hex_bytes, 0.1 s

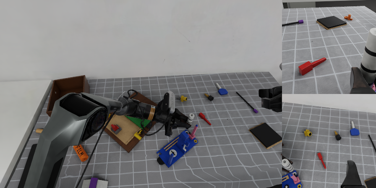R 315 299 259, -3 64 77, 99 -7 10, 36. L 157 524 310, 95 28 -17, -18 0 -98, 17. Camera 597, -2 75 66, 100 3 0

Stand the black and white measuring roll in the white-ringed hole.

800800800800800800A257DF80080B7F5801803FFF
